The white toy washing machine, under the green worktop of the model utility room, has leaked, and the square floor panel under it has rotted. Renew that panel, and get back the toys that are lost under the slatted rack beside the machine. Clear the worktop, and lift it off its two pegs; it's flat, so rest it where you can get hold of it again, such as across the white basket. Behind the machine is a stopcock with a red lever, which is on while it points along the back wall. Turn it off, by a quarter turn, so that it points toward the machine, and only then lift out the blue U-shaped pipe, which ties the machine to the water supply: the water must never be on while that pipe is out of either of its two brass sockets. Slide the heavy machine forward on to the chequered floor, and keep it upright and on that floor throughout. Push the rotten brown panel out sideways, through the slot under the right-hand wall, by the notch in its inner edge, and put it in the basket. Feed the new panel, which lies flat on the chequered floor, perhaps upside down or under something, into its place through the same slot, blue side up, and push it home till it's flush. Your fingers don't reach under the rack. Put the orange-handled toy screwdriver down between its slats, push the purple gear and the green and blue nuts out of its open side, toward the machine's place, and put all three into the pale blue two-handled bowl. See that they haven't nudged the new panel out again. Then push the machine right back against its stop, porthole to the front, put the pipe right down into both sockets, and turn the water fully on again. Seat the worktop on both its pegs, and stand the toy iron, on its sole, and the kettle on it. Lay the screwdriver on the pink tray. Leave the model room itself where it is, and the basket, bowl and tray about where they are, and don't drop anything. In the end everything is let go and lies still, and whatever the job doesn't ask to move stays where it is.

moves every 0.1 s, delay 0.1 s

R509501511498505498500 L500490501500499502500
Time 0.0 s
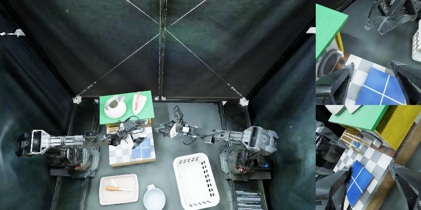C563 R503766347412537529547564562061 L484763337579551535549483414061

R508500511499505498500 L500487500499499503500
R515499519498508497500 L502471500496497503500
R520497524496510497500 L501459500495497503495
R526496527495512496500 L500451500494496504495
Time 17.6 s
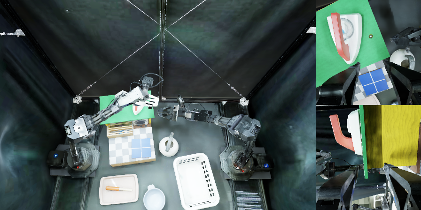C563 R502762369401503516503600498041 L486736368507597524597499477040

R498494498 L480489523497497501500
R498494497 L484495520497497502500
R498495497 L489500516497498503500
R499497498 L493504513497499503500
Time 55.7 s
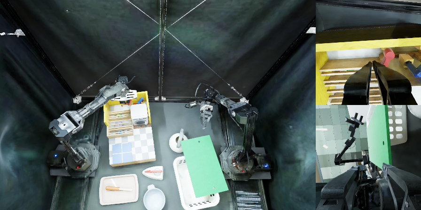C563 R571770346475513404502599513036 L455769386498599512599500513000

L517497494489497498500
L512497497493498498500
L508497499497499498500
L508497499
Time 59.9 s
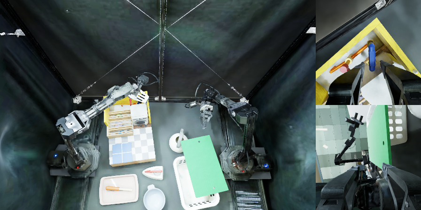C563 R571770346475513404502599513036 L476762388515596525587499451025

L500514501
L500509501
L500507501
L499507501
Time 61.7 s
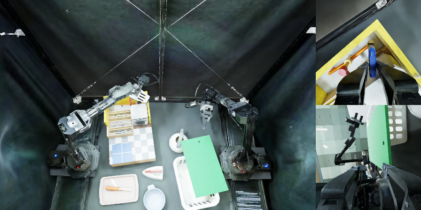C563 R571770346475513404502599513036 L476762389513596523587499451012

L501457501
L502457501
L502460502
L502473501
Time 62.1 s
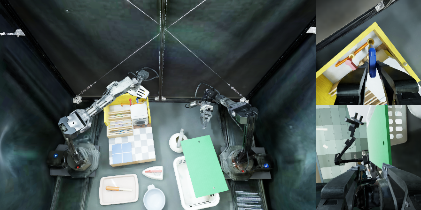C563 R571770346475513404502599513036 L476750389513596523587500452012

L502485501
L501492501
L502494501
L501494502
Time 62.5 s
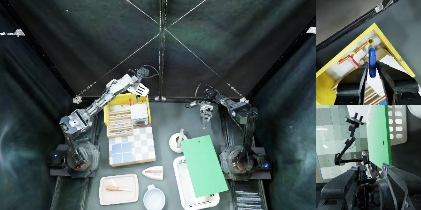C563 R571770346475513404502599513036 L476746389513596523587500452012

L502495501
L501495500
L500497500
L500498500
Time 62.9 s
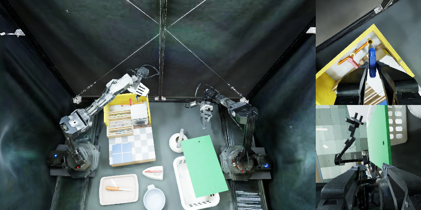C563 R571770346475513404502599513036 L476745389514596524587499451012

L500498500
hold
L500498500
hold
L499498500
hold
L499498501
hold
L496499510
L492499521
L487502529500501500490
L485507533
L491519523
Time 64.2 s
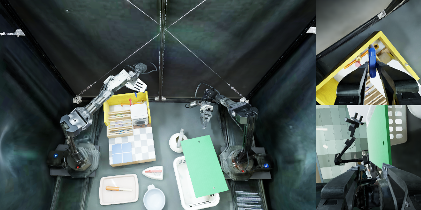C563 R571770346475513404502599513036 L473743396516595525586499450012

L496530511
L501538502
L502539498498501502490
L501527497
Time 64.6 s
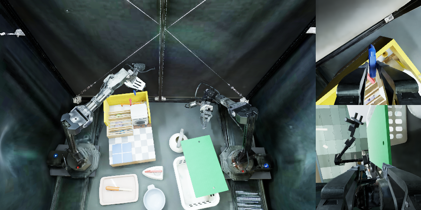C563 R571770346475513404502599513036 L472751401516595525587499450012

L500521496
L499521496
L499517497
L499509497
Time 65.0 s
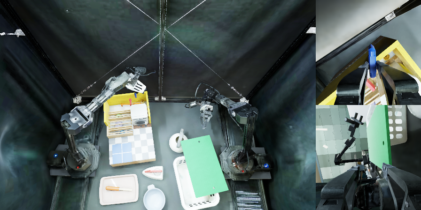C563 R571770346475513404502599513036 L472758401516596524586499450012

L499505497
L499504497
L499505497
L499504497
L499503497
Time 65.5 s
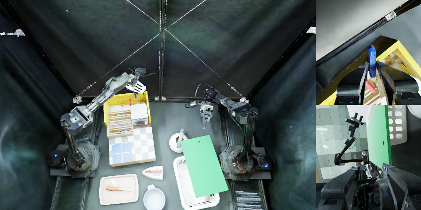C563 R571770346475513404502599513036 L472759401515596524586499450012

L500500498
L500500499500500500514
L500499499500500500513
L500500499500500500510
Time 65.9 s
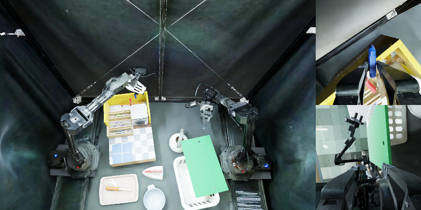C563 R571770346475513404502599513036 L472759401515596524586499450018

hold
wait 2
L500493500
L501487500
L501482501
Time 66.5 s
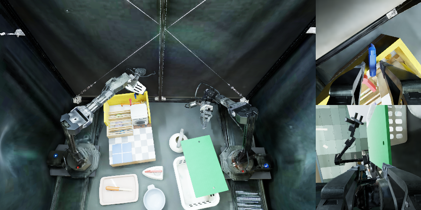C563 R571770346475513404502599513036 L471759400514596523586500450024

L502479502
L502485502
L502492501
L502499501
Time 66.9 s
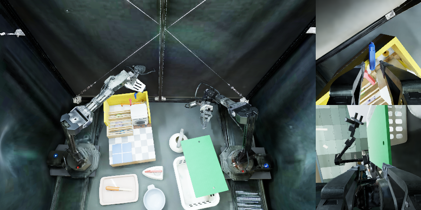C563 R571770346475513404502599513036 L471753400514596524587499450024

L502499501
L502499502
L503499501
L502500501
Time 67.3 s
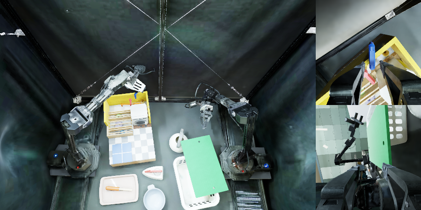C563 R571770346475513404502599513036 L471753400515596524587499450024

L502501501
L501503501
L500503501
L500503501
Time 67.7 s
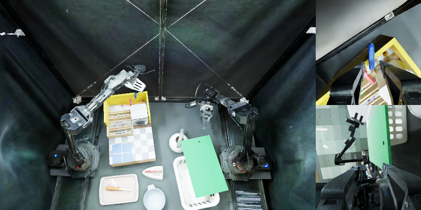C563 R571770346475513404502599513036 L472752400515596524587499450024

hold
hold
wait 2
R487497501500505503500 L501502490497493501500
R474493503500510506500 L502503482496486502500
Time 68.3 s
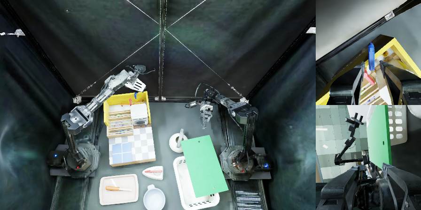C563 R570770346475513404501599513036 L472753400514596524587499451024

R462492504500515508500 L503505476495482503505
R457491504500516509500 L503507474494482503505
R466493502500512507500 L501505481496487502500
R466495502499513506500 L498508485495487502500
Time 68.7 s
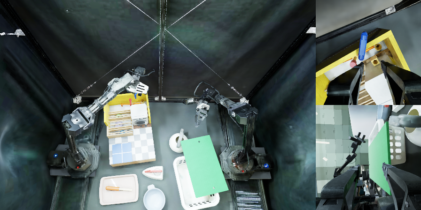C563 R559768348458510410495599514036 L474754393509598520595498469028

R462496504498516506500 L497511486493484503500
R470497503498513504500 L498509489495487502500
R468499506498514504500 L499514491493487502500
R464500508497516504500 L499518493492485502500
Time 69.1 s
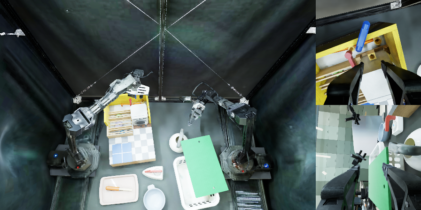C563 R548767350443506418490599514036 L474756389504599515599498485028

R472500506497512503500 L498514495493488502500
R471502508496514502500 L498514497493487501500
R466505511495517502500 L497515499492483501500
R463510516494521501500 L497520498487484500500
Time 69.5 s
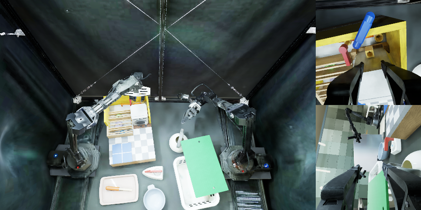C563 R537767354429502430488598515036 L474762386501600506600499501028

R462513517493521501500 L497522496484487500500
R466517520493522500500 L497521495482492499500
R468520521493521499500 L498520495481496498500
R472525522492521498495 L498512497488498498500
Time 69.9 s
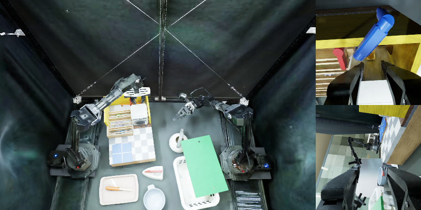C563 R526769360415498448490599513036 L474768385501600490599500513028

R474529522492521497495 L498505499494499499500
R478532519492519496500
R482531514493516496500
R486529511494512497500 L498499500
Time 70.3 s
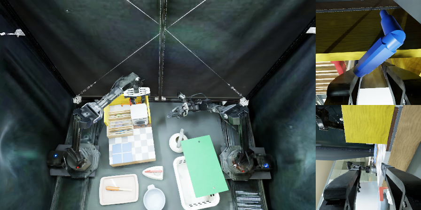C563 R517778370403498474496600507032 L474772384503598480599499514028

R489523506495508497500 L498499500
R490519502496505498500
R489516499498503499500
R489514496
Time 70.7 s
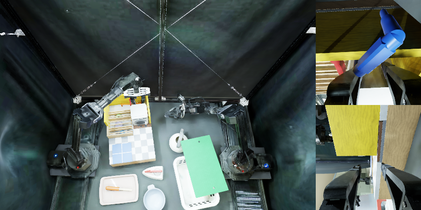C563 R513784373401499484498600503032 L474772384503598480599499514028

R489513495
R490510497
R490508499499500499500
R491508499
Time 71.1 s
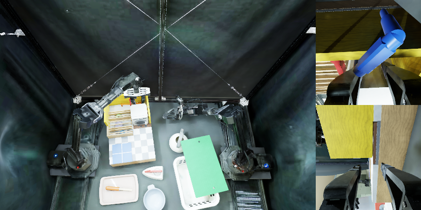C563 R511787372401499485499600502032 L474772384503598480599499514028

R491508498
R493506498
R495505498
R497504498
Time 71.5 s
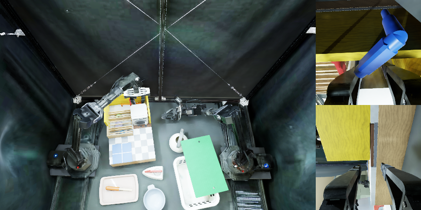C563 R509788373401500486500600501032 L474772384503598480599500514028

R497504498
R498503498
R499501499
hold
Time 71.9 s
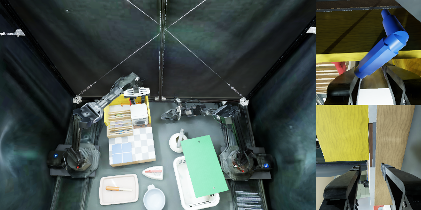C563 R508789372401500485500600501032 L474772384503598480599500514028

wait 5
L502499495499500500500
L504499490498500500500
L505499487
L507500486
L510500482
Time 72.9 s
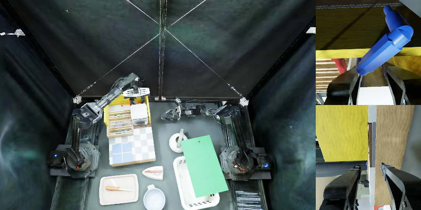C563 R508789372401500485500600501032 L474772383503598479599500516028

L513500478
L513500467499503500500
L515500457498504500500
L518500448498505500500
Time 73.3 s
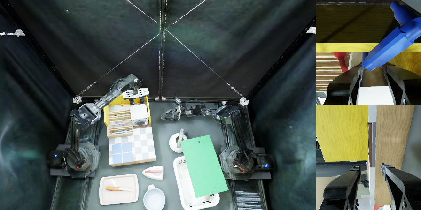C563 R508789372401500485500600501032 L473771381504598481598500520028

L519501443498506499500
L519501442497505499500
L518500443498505499500
L515501448498504500500
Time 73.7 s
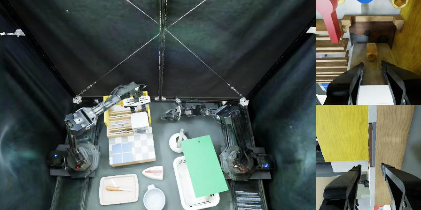C563 R508789372401500485500600501032 L476771367504598480598500518028

L512502450498504500500
L511502451498503500500
L511502450498503500500
L511503450498504500500
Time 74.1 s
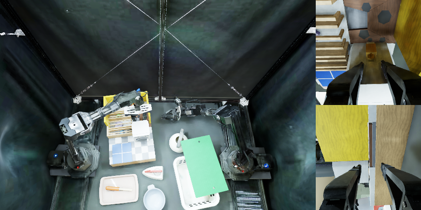C563 R508789372401500485500600501032 L478770355504598481598499518028

L511503450497504500500
L511503451497504500500
L509503453497503501500
L508504457498503501500
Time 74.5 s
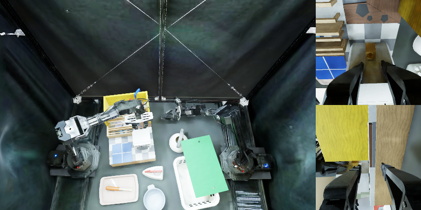C563 R508789372401500485500600501032 L480770342504598480598499517028

L508503460498503500500
L506504470498503500500
L505504479498503501500
L504505486498502501500
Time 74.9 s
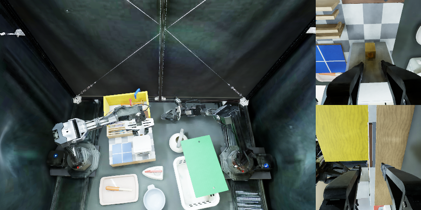C563 R508789372401500485500600501032 L481770334505598480599498517028

L503505488498502501500
L501501501501502501500
L498498514503503502500
L496490520507509502494
L496485525510514501494
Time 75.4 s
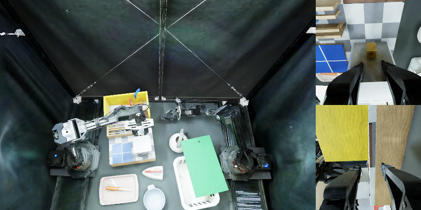C563 R508789372401500485500600501032 L480769335503598481599499513027

L496482524511517500490
L496482522511518499493
L497483520511519499491
L497485519510520499494
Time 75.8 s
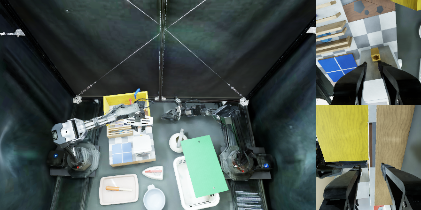C563 R508789372401500485500600501032 L478764341500600492600499492016

L499489518509520498495
L499493518508520498500
L499498519507520498500
L498501520507520498500
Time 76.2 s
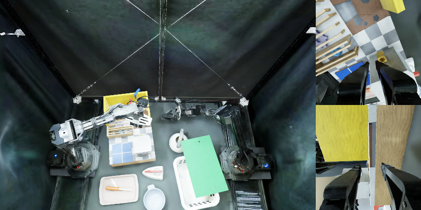C563 R508789372401500485500600501032 L476760345501600501594499466010

L497504520506520499500
L496506521506520499500
L495507520506520499500
L495507521506519499500
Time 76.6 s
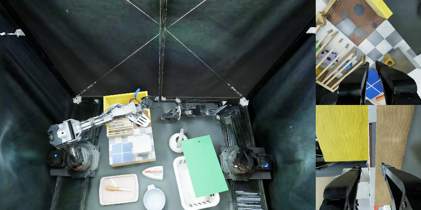C563 R508789372401500485500600501032 L476761350505600507581500441009

L495507520505519499500
L495506520505519499500
L495507520506520499500
L495507520506520499500
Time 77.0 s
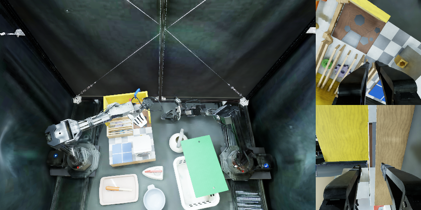C563 R508789372401500485500600501032 L474763354509599511563503422009

L496508520505520499500
L496506520505519499500
L496507520505519499500
L496508519505519499500
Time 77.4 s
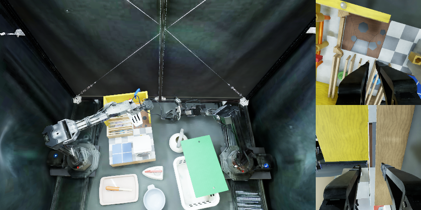C563 R508789372401500485500600501032 L473764359514598514540508409009

L496516518505519499491
L497521516504517499491
L498519514503512499500
L498517510502505499500
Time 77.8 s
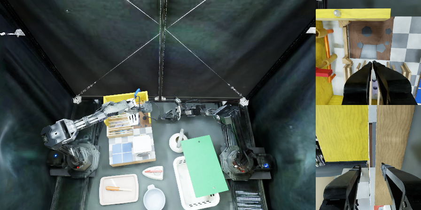C563 R508789372401500485500600501032 L472768364519597516518513402000

L499516507
L500515506
L500515505
L500514505
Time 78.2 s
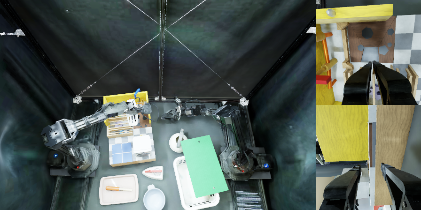C563 R508789372401500485500600501032 L472772364521596517515514402000

L499515506
L500516506500501502500
L500516506
L499513505
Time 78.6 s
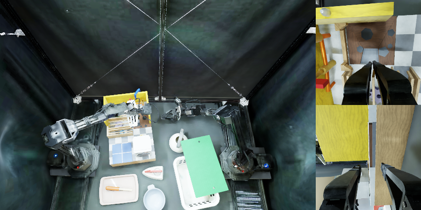C563 R508789372401500485500600501032 L472775364521596517515514402000

L499511505
L499509506
L499509506
L499509505
L499508505
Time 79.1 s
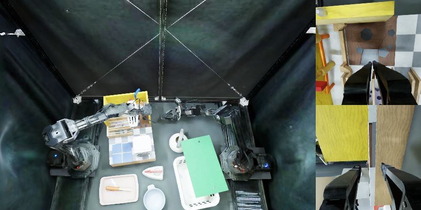C563 R508789372401500485500600501032 L472776365521596517514514402000

L499506505
L499504503
hold
hold
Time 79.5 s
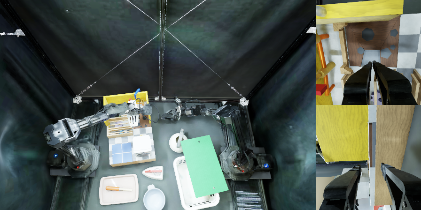C563 R508789372401500485500600501032 L472777366520597517514514402000

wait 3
L500508500
L499516501
L499523501499499501500
L499524501
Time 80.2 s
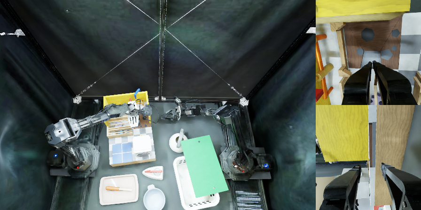C563 R508789372401500485500600501032 L472781366519597516514514402000

L499524501
L500524500
L500516500
L500507500
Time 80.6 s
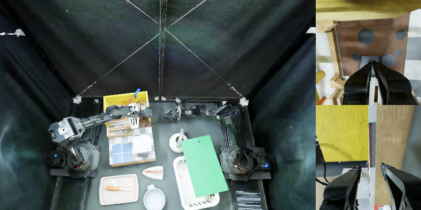C563 R508789372401500485500600501032 L471790366519597516514513402000

hold
hold
hold
hold
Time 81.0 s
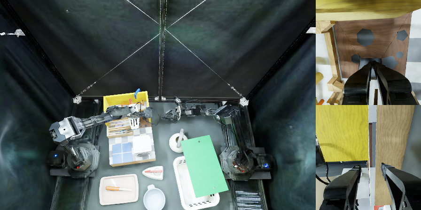C563 R508789372401500485500600501032 L471791366519597516514513402000

hold
hold
L508500501500500496500
L516499503501501492500
L522499504502502488500
